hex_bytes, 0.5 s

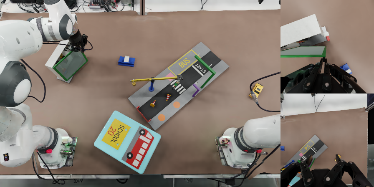R 595 587 656, 1 100 2, 100 -1 -6, 84. L -358 867 596, 2 100 -2, 64 0 77, 8. Camera 1045, -1 94 34, 100 1 0

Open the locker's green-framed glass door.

8008008008008008000008057FC7FF800800800FFF
